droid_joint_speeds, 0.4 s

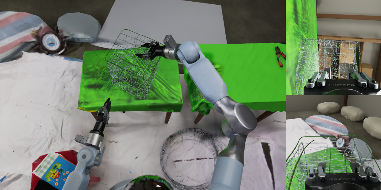R joints 20 67 -42 52 51 -27 -40, 758 36 284, 41 75 -52, 89 -46 5, 59. L joints 80 -61 -24 -123 -118 -7 -11, 506 188 196, 97 -24 -10, 12 4 99, 36. Camera 64 11 1231, 42 1 -91, 0 -100 0

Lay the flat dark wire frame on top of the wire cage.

[0.03, -0.03, 0.01, 0.03, 0.00, -0.04, -0.01, 0.42, 0.00, 0.00, 0.00, 0.00, 0.00, 0.00, 0.00, 0.65]
